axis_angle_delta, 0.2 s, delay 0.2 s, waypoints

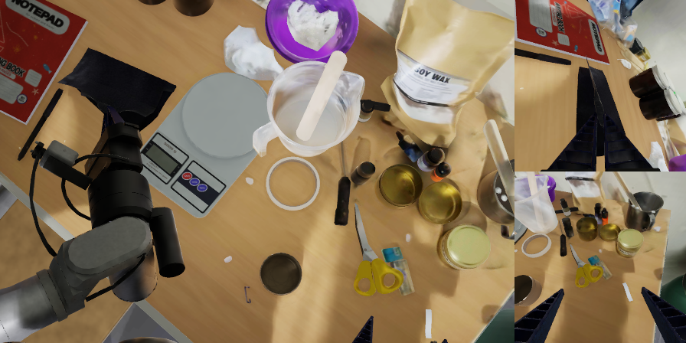R 234 -223 132, 79 11 -60, 11 -99 -3, 103. L 366 324 54, 68 61 -41, 67 -28 69, 10. Camera 183 -19 1040, 19 8 -98, 40 -92 0

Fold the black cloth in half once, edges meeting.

left position: -1.3 0.0 0.0; rotation: 0.54 -0.45 -0.71 0.2; gripper: 3.4
